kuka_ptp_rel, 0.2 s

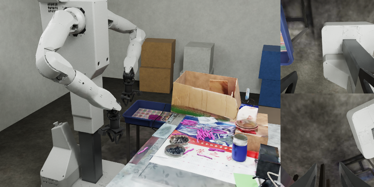R joints -54 -64 106 103 139 47 -12, 360 -314 47, -1 0 -100, -90 43 1, 33. L joints 43 61 -105 -121 120 11 -59, 224 201 72, -2 0 -100, -1 -100 0, 89. Torso joints -159. Base. Camera 1036 -1671 888, -34 88 -34, 93 36 0

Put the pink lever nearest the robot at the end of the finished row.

R: GRIP(32.9)
L: GRIP(89.0)
SET_base({forward 9.4, left 0.0, turn_left 0.00})
